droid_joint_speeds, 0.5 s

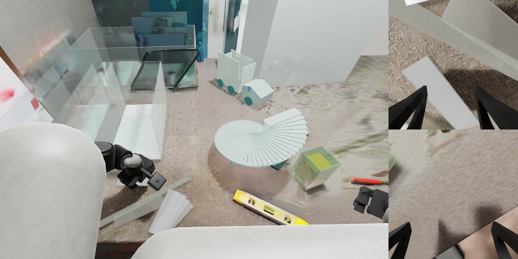R joints 37 16 57 -141 58 89 20, 270 -439 98, 35 -23 -91, -54 -84 0, 89. L joints -15 68 -42 -116 -40 1 -64, 404 248 42, 1 -2 -100, -84 54 -2, 54. Torso joints 703. Base. Camera 65 58 650, 70 1 -71, -1 -100 -2

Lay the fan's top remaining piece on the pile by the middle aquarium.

[0.00, 0.00, 0.00, 0.00, 0.00, 0.00, 0.00, 0.01, -0.04, 0.02, -0.09, -0.03, -0.33, -0.59, 0.07, 0.39, 0.000, 0.000, 0.000, 0.000]
